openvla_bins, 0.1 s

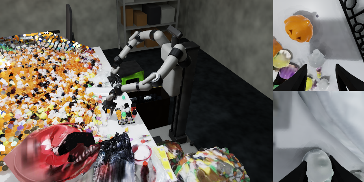R -215 -53 2251, -6 85 52, -76 30 -58, 29. L -214 172 1864, -10 86 51, 95 23 -21, 42. Camera 1242, 0 -83 -56

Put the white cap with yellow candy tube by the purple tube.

128 128 128 128 128 128 0 128 132 130 128 127 129 127
